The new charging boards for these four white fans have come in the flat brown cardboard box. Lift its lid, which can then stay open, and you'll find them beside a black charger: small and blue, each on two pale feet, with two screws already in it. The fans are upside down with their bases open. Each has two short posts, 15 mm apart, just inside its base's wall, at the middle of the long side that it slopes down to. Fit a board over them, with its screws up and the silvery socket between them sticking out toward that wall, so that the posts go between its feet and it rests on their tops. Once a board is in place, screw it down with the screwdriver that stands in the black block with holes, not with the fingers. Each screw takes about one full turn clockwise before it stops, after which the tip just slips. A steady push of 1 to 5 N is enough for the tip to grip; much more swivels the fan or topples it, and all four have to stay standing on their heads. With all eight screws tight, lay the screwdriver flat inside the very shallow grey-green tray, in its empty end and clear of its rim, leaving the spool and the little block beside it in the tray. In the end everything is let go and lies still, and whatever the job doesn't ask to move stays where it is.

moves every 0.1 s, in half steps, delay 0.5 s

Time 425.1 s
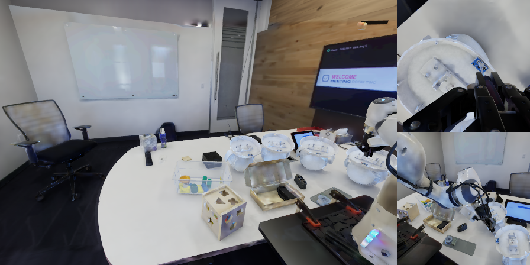C520 R744605454536591519410529533014e707489340

R500500500544612525490
R499500499547618525490
R499500499547620525490
R499500499547620525490
R499500499547620525490
R500500497547622525490
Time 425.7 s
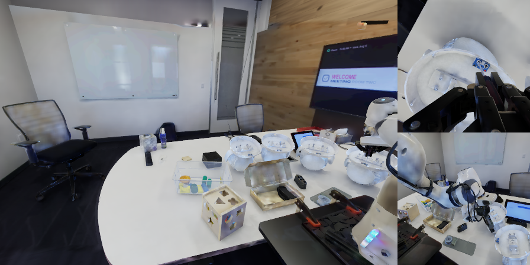C520 R745605454536591520426515565014e707489340

R500500497547622525490
R502500496547622525490
R502500496545622527490
R502500496533586519490
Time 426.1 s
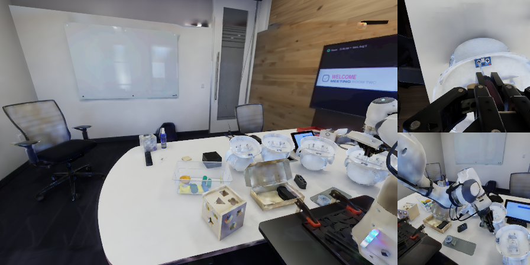C520 R745605455536591520478488597014e707489340

R500500494518550511490
R492478491507522505490
R484454485501510501490
R484460488497498500490
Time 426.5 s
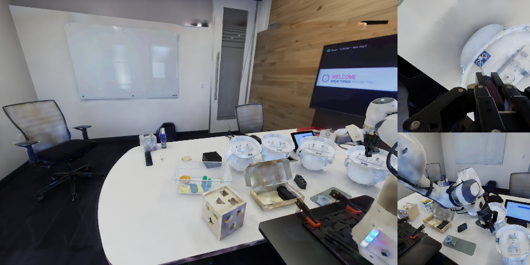C520 R745605455536591520541465584014e707489340

R488470487493492498490
R488490484487484498490
R490500485486480496490
R490502485486482496490
